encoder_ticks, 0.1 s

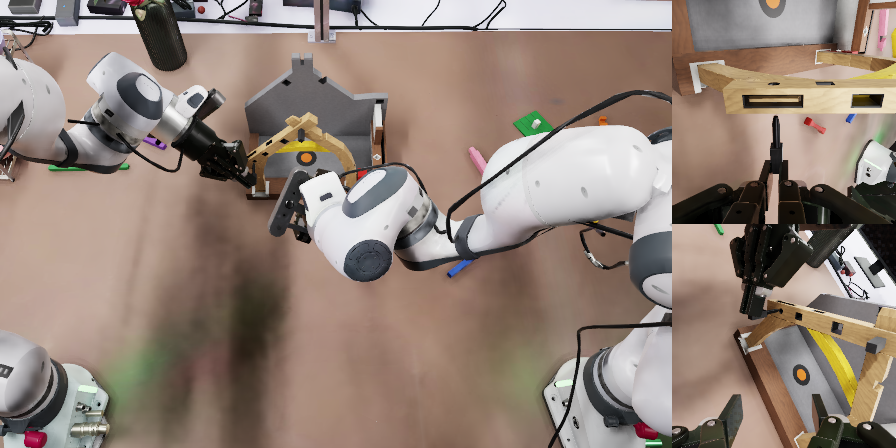R joints 57 14 6 -123 -87 149 67, 354 42 201, 70 29 -66, 71 -43 56, 61. L joints -16 13 -10 -129 -60 126 24, 414 164 157, -27 -69 -68, 3 -71 71, 9. Camera -188 0 1147, 45 -2 -89, -1 -100 1
2701,2213,2114,652,1054,3746,2808,61,1868,2196,1933,584,1364,3480,2321,9

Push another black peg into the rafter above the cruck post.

2699,2204,2115,646,1054,3749,2808,60,1868,2190,1933,579,1365,3481,2316,0
